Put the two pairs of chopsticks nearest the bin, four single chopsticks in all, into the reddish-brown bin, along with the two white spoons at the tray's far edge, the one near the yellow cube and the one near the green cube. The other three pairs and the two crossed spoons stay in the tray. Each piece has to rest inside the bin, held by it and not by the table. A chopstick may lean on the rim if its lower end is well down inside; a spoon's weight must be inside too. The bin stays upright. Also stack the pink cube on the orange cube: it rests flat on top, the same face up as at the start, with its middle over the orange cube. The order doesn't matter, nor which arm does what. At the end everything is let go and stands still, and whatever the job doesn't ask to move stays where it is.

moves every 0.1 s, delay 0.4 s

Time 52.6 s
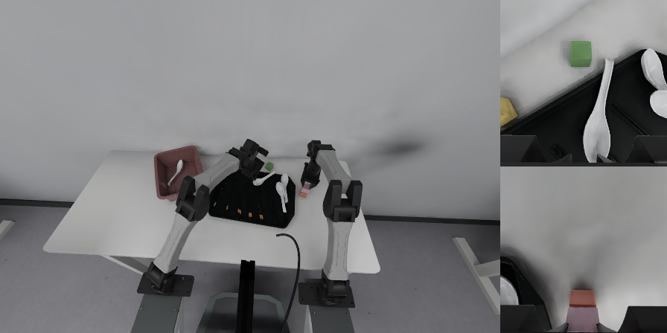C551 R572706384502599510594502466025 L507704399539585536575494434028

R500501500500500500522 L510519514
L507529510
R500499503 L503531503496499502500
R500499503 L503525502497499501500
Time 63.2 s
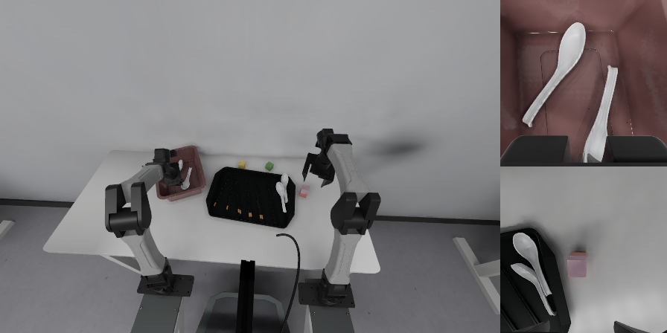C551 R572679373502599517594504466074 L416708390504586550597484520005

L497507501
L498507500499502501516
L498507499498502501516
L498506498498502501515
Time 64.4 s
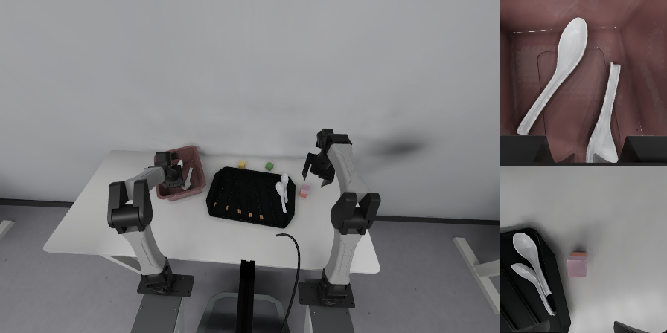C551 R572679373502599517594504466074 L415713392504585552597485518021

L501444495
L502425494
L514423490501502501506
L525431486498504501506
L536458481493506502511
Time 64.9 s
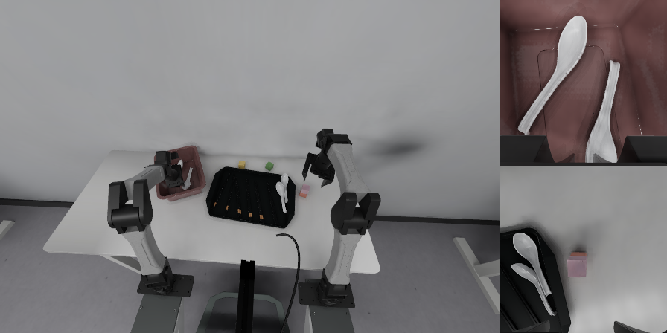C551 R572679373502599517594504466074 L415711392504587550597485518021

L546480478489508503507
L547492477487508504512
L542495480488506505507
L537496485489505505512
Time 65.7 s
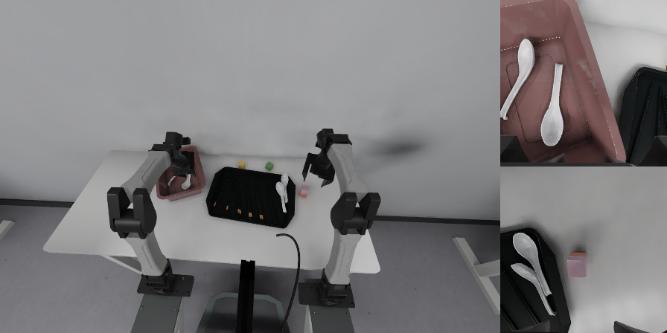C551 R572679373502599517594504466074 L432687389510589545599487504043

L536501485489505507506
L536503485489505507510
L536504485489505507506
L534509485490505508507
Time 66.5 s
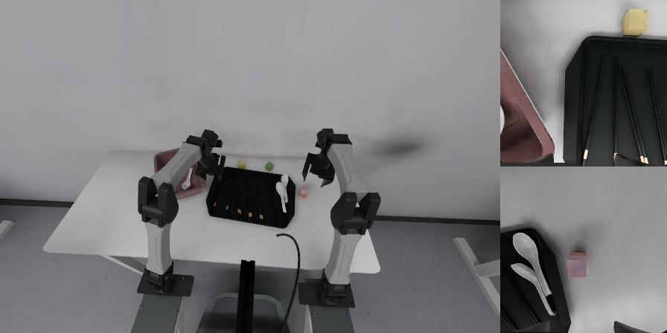C551 R572679373502599517594504466074 L461689384510597524599493485070

L502519497498499505500
L501518499500498504500
L502522501501498504500
L502523502501499504500
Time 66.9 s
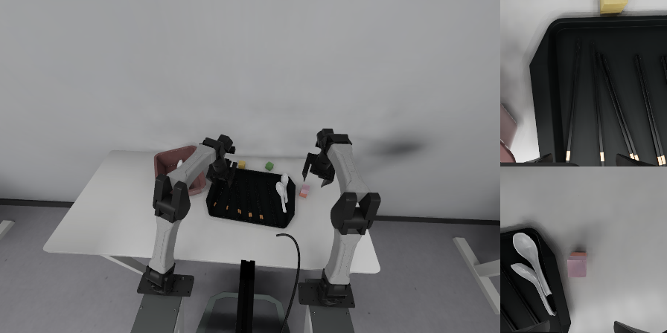C551 R572679373502599517594504466074 L470697381507599515598496479072

L503517503502499503500
L503514504502499503500
L503512503503499503500
L503513503502499503500
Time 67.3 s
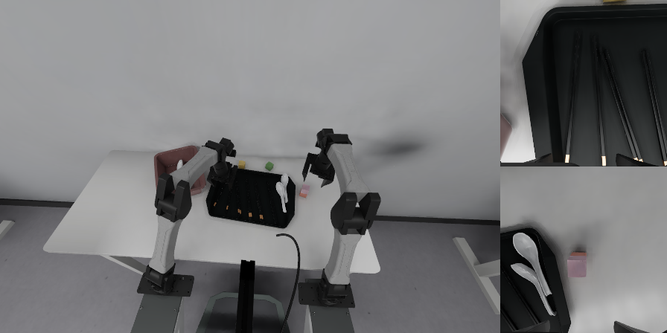C551 R572679373502599517594504466074 L470701381506599512598497479072

L503515502502499503500
L503514502502499503500
L502514501502499503500
L502511501502499503500
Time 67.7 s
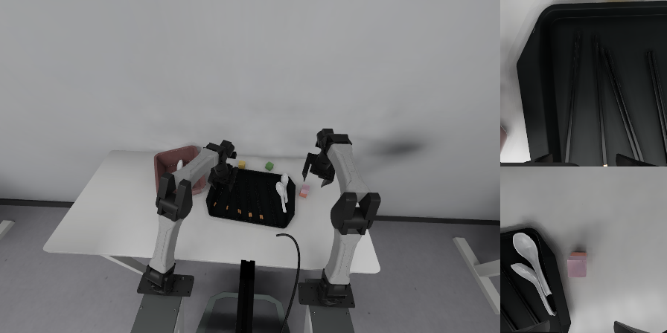C551 R572679373502599517594504466074 L470704381506599512598497479072

L502508501502499503500
L502506501502499503500
L502505501502499503500
L502505500501499503500
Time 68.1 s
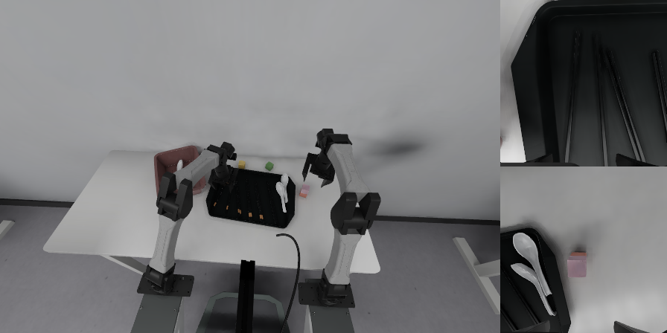C551 R572679373502599517594504466074 L470707381506599512598497479072

L502505500501499503500
L502505499501499503500
L501504500
hold
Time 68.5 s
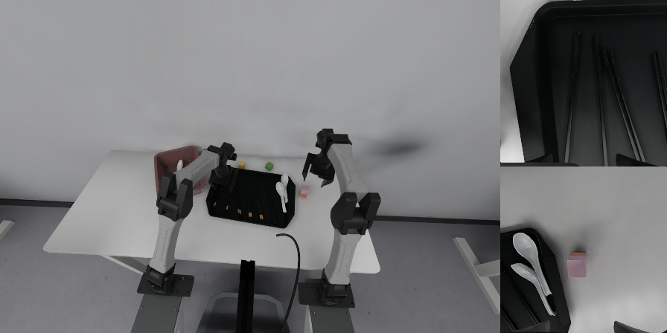C551 R572679373502599517594504466074 L470708382506599513598497479072

hold
hold
hold
hold
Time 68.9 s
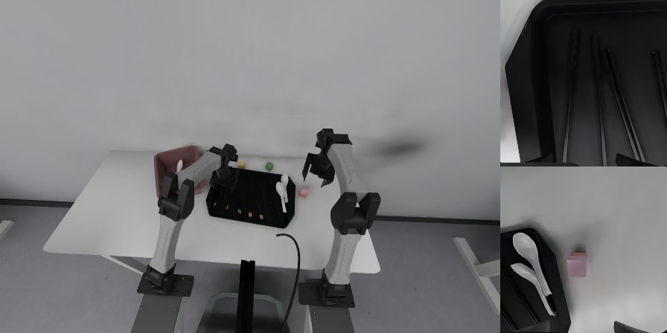C551 R572679373502599517594504466074 L471709381503599514598500479072

L500502500
L500505500
L500507500
L500509500
L501509500
L501508501
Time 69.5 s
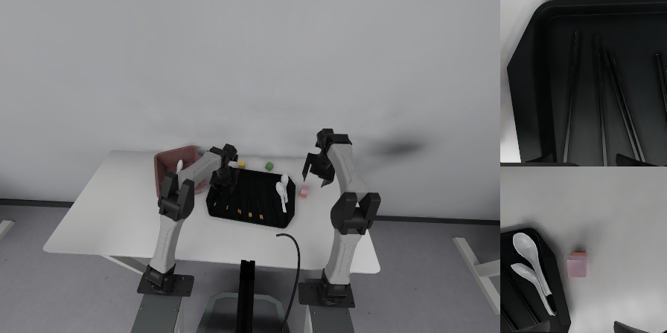C551 R572679373502599517594504466074 L471709382503599514598500479072

L501508501
L501509501
L501508500
L501509500
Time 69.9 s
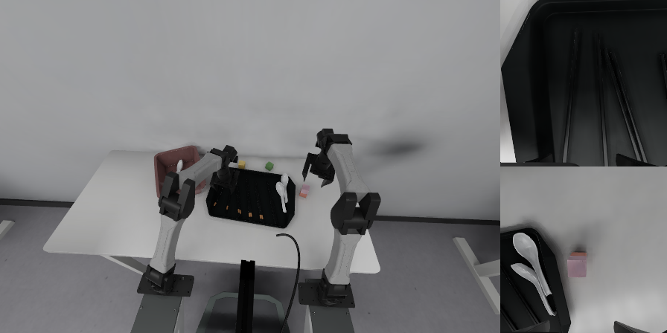C551 R572679373502599517594504466074 L471712382503599514598500479072

L501509501
L501508501
L500508500
L500508499
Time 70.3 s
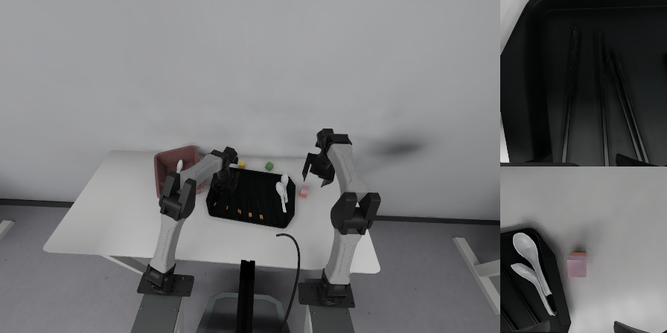C551 R572679373502599517594504466074 L471714382503599514598500479072

L500507499
L500507499
L500500500
hold
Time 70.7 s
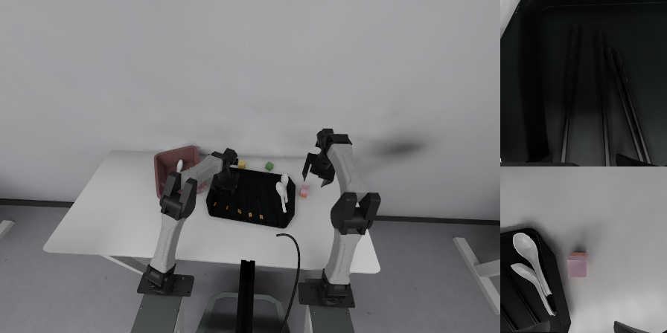C551 R572679373502599517594504466074 L471716382503599514598500479072

L500499500
L500498500
L500497500
L500497500
L500497500500500500460
L500497500500500500460
L500497500500500500460
L499497500500500500463
L500497500500500500484
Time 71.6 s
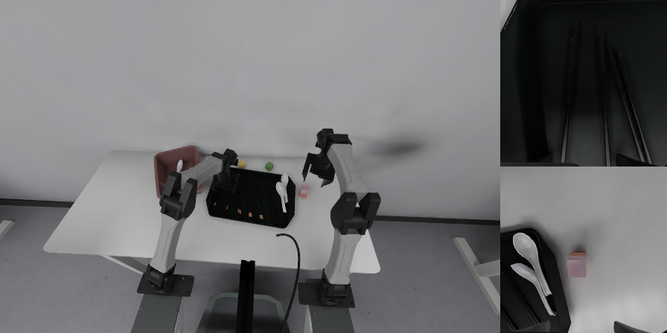C551 R572679373502599517594504466074 L471717382503599514598500480066

L500497500500500500490
L500498499500500500491
L500497500500500500491
L500498500
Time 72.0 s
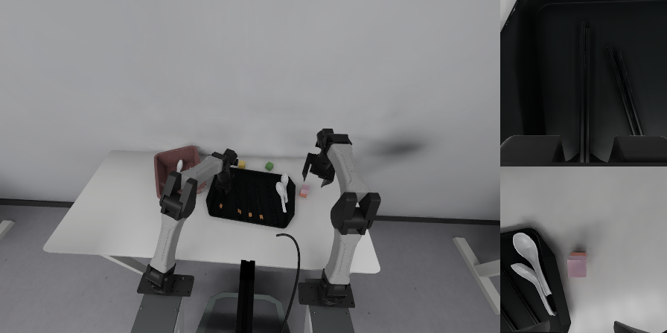C551 R572679373502599517594504466074 L471717382503599514598500480010

L500498500
L500498500
L500498500
L500498500
L500498500
L500498500
L500498501
L500498501
L500498501
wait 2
L501483504
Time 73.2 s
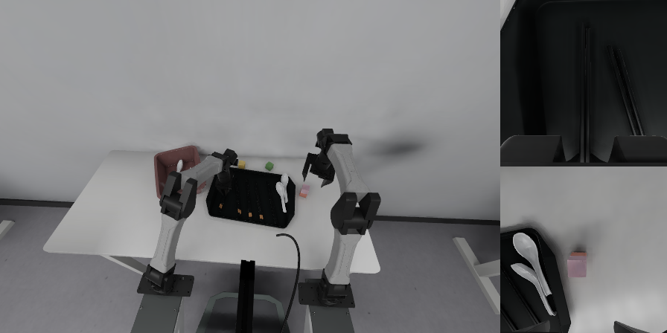C551 R572679373502599517594504466074 L471717382502599514598501480010

L503467507
L501448511
L496441509501500500491
L481447502500500501491
L467456495498500502491
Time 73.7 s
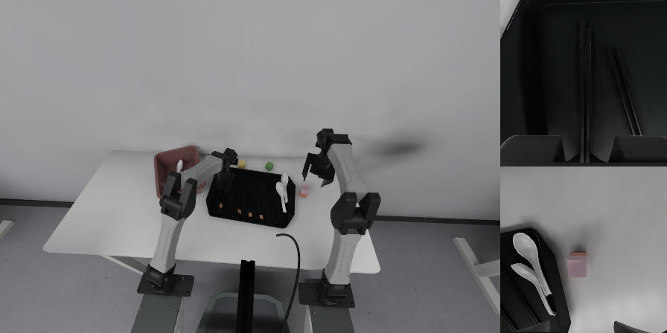C551 R572679373502599517594504466074 L471716382502599513598501480010

L454469494498500502491
L449470498500500502491
L451472501503501501491
L455473503505503500491
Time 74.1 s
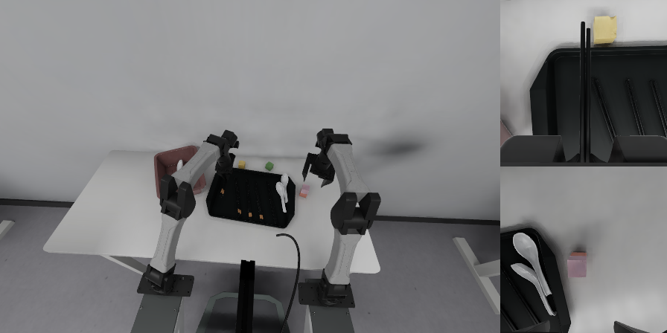C551 R572679373502599517594504466074 L473692389507597524598498480010

L458477505506504500491
L459484505504504500491
L459492506503504500491
L459497506503504500491
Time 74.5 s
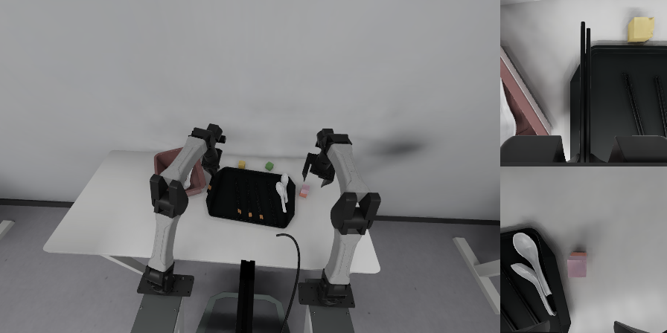C551 R572679373502599517594504466074 L457686391503597523599500484010

L460497507503504500491
L462496509504504499491
L463493512505505499491
L464493514506505499491
